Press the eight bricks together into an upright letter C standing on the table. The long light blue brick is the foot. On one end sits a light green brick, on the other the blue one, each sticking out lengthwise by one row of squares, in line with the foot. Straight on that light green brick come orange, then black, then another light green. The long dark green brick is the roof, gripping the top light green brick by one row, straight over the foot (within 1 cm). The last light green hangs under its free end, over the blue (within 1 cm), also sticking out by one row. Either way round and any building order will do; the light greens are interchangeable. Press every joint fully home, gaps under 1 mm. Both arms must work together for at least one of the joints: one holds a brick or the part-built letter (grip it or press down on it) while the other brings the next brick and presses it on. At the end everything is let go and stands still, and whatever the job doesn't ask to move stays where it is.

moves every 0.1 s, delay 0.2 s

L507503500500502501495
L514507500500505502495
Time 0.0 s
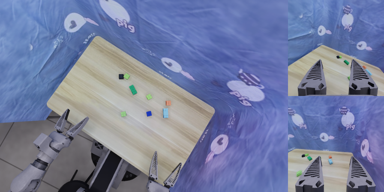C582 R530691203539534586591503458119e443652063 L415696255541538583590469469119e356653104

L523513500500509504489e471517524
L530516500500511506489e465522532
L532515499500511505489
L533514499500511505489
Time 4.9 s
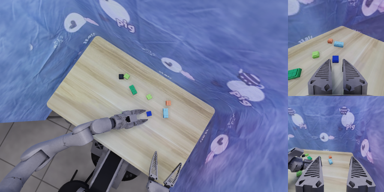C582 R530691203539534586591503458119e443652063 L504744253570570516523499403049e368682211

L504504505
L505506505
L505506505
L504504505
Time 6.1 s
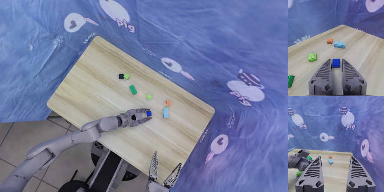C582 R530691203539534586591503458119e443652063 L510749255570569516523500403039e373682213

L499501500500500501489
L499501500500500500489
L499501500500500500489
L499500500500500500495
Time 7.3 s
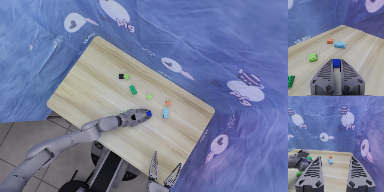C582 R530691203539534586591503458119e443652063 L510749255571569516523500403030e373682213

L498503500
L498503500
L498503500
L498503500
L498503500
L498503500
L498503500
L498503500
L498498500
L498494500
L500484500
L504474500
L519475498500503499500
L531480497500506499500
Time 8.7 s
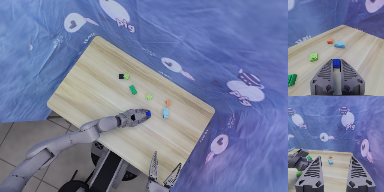C582 R530691203539534586591503458119e443652063 L509745255569570516523500403030e374681214

L528486498500505499500
L529488499500505499500
L535490495500506500500
L540487498501507499500
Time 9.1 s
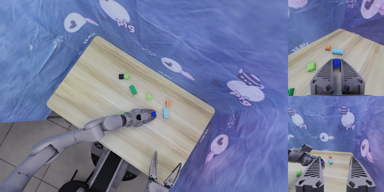C582 R530691203539534586591503458119e443652063 L519741253570570511516499401030e382678219

L528488501501504498500
L524489503501503499500
L526492499501504500500
L526490500501505499500
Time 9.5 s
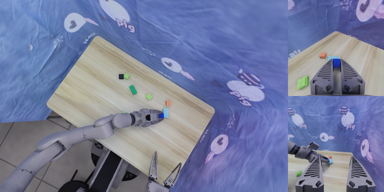C582 R530691203539534586591503458119e443652063 L531739251571570506509499400030e391674224

L522491501501504499500
L518493502502503499500
L515493501
L510494501
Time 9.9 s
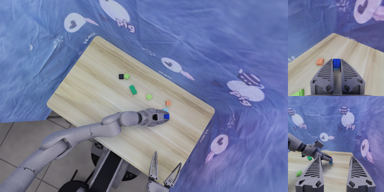C582 R530691203539534586591503458119e443652063 L539737250572570502504499400030e398670227

L506498501
L503502501
L502504502
L501503501
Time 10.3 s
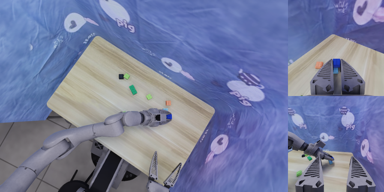C582 R530691203539534586591503458119e443652063 L541737250572569502503500400030e400669227

L501504501
L501505500
L501504500
L501502500
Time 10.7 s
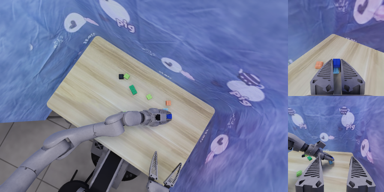C582 R530691203539534586591503458119e443652063 L541739251572569502503500400030e401669227

hold
hold
hold
L496501498
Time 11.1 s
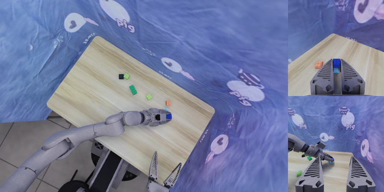C582 R530691203539534586591503458119e443652063 L541739251572569502503500400030e400670227

L491502495
L489504495
L489505497
L493505500
L496504502
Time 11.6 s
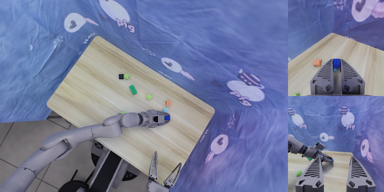C582 R530691203539534586591503458119e443652063 L538741248572569502502500400030e397672226

L499502503
L500502503
L500502502
hold
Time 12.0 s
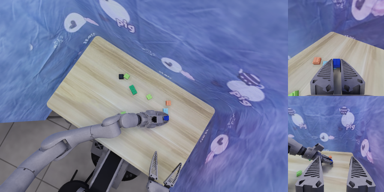C582 R530691203539534586591503458119e443652063 L537742248572569502503500400030e396672225

L500502501
L500502502
L500503501
L501503501
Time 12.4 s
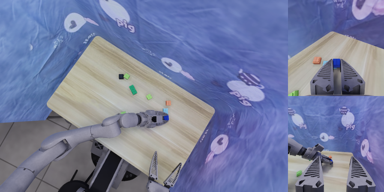C582 R530691203539534586591503458119e443652063 L537743248572569502503500400030e396673225

L501504500
L500504500
L499503500
L499503500
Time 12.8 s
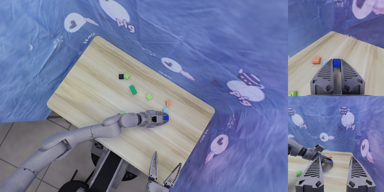C582 R530691203539534586591503458119e443652063 L537744248572569502503500400030e396673225

L498503500
L497504501
L497504501
L497504501
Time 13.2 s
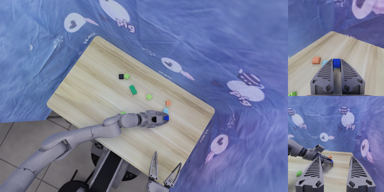C582 R530691203539534586591503458119e443652063 L538744248573569502503500400030e396673225

L498503501
L499501501
L499502501
L498502501
L498502501
L498502501
L498502501
L498502501
L498502501
L498502501
L498502501
L498502501
L499502501
L499502501
L498502501
L498498500
L498494501
L498484501
L499475501500501499500
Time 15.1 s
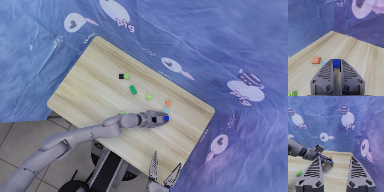C582 R530691203539534586591503458119e443652063 L537744247572570502503500400030e396673225

L488476498499505498500
L474484495499509499500
L479491499500506499500
L479495498500506499500
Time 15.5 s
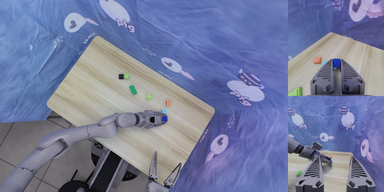C582 R530691203539534586591503458119e443652063 L531738247571570497497499400030e391671227

L473498492499509498500
L474500494500508499500
L485508495500505499500
L494513494499503499500
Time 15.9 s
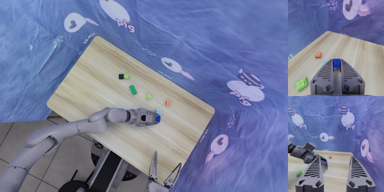C582 R530691203539534586591503458119e443652063 L520738247571570491488500401030e382669230

L497513496
L500508497
L502504498
L502502498
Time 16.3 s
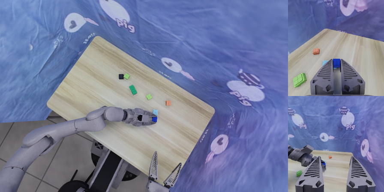C582 R530691203539534586591503458119e443652063 L518743246571570489486499401030e379668230

L502500498
L502500498
L502500498500501499517
L502499498500501499517
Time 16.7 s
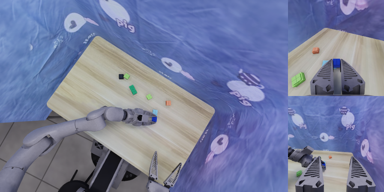C582 R530691203539534586591503458119e443652063 L518744246571570489486499401030e379669230

L502498498500501499510
L502498498
L502498498
L501499498
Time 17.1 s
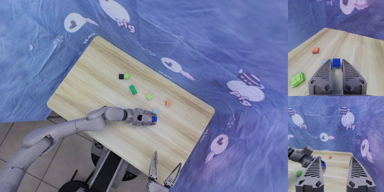C582 R530691203539534586591503458119e443652063 L518744246571569489485499401045e379669230

L496493500
L491486501
L483478503
L479473501
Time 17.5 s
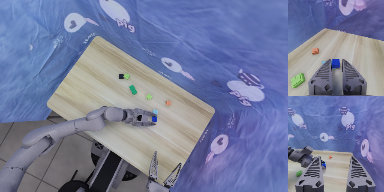C582 R530691203539534586591503458119e443652063 L517742246571569489485500401045e377668230

L486484500
L494496498
L499499497
L500498498
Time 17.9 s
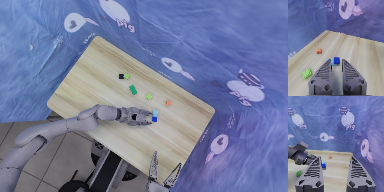C582 R530691203539534586591503458119e443652063 L512736247571569489485500401045e372666230

L500498498
L500498498
L500498499
hold
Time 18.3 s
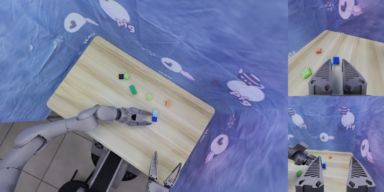C582 R530691203539534586591503458119e443652063 L512735246571569489485500401045e371666230

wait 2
L487500501500497501500
L474501503500494502500
L465505503500493503500
L462507502500493503500
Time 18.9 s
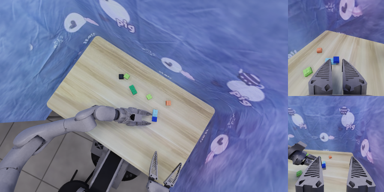C582 R530691203539534586591503458119e443652063 L507734247571570492489500401045e367667229

L461507502500493503500
L474507499500495502500
L474506499499495503500
L468504502499494503500
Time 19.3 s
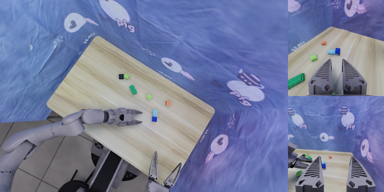C582 R530691203539534586591503458119e443652063 L494735249570572498498500400045e356667223

L463505503500493503500
L474506499500495502500
L474507498500495503500
L468505502500493503500
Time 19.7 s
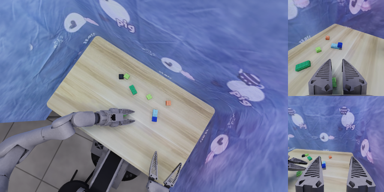C582 R530691203539534586591503458119e443652063 L482735250568574504506499400045e348667218

L465506501499493503500
L475507498499496502500
L479506498499497502500
L480503501500496502500
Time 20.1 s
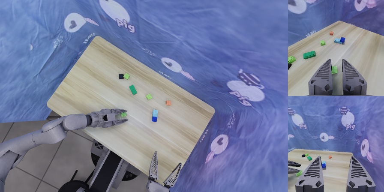C582 R530691203539534586591503458119e443652063 L471736251565576509514499401045e341666212

L481503501500496502500
L485503499500497501500e489492494
L488503500e490491497
L490502502501498501500
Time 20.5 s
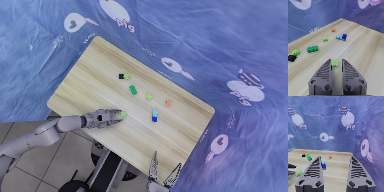C582 R530691203539534586591503458119e443652063 L464737252563577512519499402045e337665208

L493501501
L494501500
L494501500500499500500
L495500500500498500500
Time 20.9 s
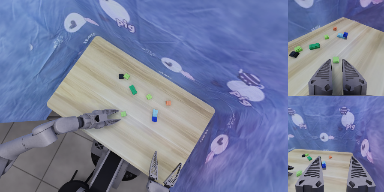C582 R530691203539534586591503458119e443652063 L460737253562577514521500402045e334663207

L496501499e495492501
L497501500e496491504
L497501503
L499501502
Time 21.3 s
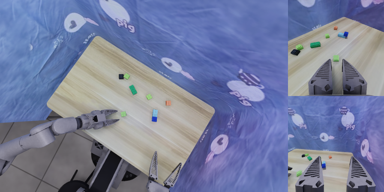C582 R530691203539534586591503458119e443652063 L458737252562577514523500403045e333662206

hold
hold
hold
hold
hold
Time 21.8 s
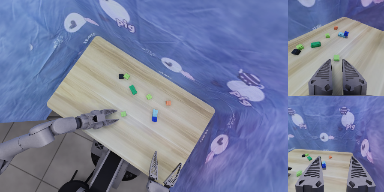C582 R530691203539534586591503458119e443652063 L458737252562577514523500403045e332661206

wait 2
L506508500
L511516501
L514515508
L513512510
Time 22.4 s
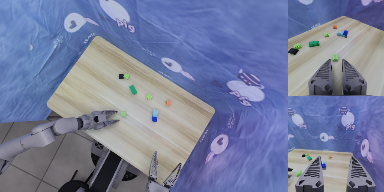C582 R530691203539534586591503458119e443652063 L460741251561578513523498403045e334662207

L512509510
L507503509
L506502508
L506504507
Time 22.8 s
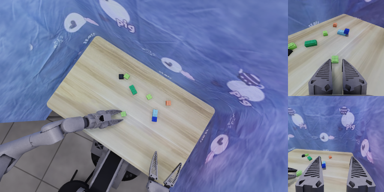C582 R530691203539534586591503458119e443652063 L464746252562578513523499403045e338665209

L506504506e505499507
L505503507e504498507
L504502506
L504502505
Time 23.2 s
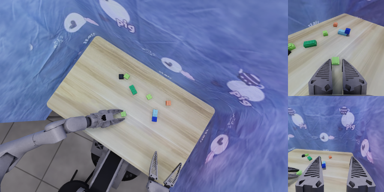C582 R530691203539534586591503458119e443652063 L466749253561578514523499403045e339666210

L504501504
L502500505501499500495
L501499505501499500495
L500499504501500501489
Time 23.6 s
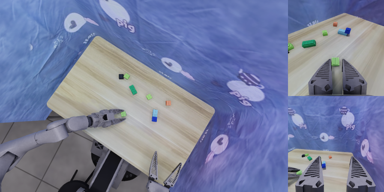C582 R530691203539534586591503458119e443652063 L467750253562578514523499403043e340666211

L499499504501500501489
L499499504501500500489
L499500502501500500489
L500500501500500500489
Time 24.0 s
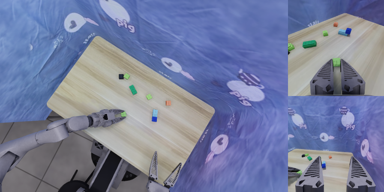C582 R530691203539534586591503458119e443652063 L468749254561578514523499403030e341666211

L500500500500500500495
L500500500500500500495
L499501500500500500495
L499502500500500500505
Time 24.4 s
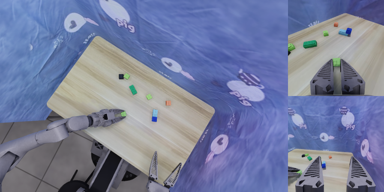C582 R530691203539534586591503458119e443652063 L467750254561578515523500403030e341666211

L499502500
L499502499
L499502499
L499502499
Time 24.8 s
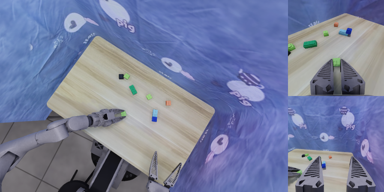C582 R530691203539534586591503458119e443652063 L468750255562577515523500403030e340666211

L499502499
L499502499
L499502499
L499502499
L499502499
L499502499
L499502499
L499502499
L499502499
L499498499
L499494499
L499485500
L502476500
L502478514500502500500
L503482527500504500500
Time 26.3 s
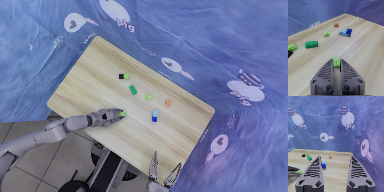C582 R530691203539534586591503458119e443652063 L466745255561578515524500403030e340665212

L502488523
L503490528501502499500
L502494532500504499500
L501491543502504499500
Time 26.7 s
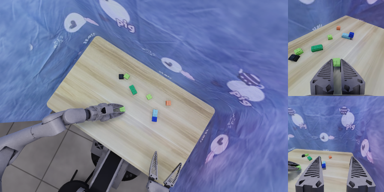C582 R530691203539534586591503458119e443652063 L467742262561578511519498402030e342660219

L502490544502504499500
L502490543502504499500
L503489544502504499500
L503489543502504499500
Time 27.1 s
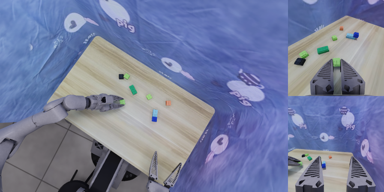C582 R530691203539534586591503458119e443652063 L466741277562578507513498401030e346655226

L504488543502504499500
L505488542501504499500
L505487542501504498500
L506487542502504498500
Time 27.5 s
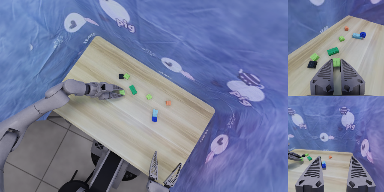C582 R530691203539534586591503458119e443652063 L465741292562579503507498400030e354650234

L505489541502505499500
L506489537501505499500
L507487533501503498500
L507488527501503498500
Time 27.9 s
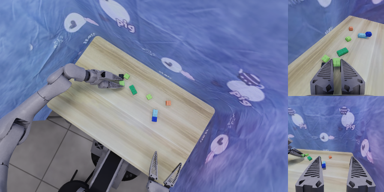C582 R530691203539534586591503458119e443652063 L465739307562579500501499400030e364646241

L506492521501503499500
L506492517
L506492513
L505494508
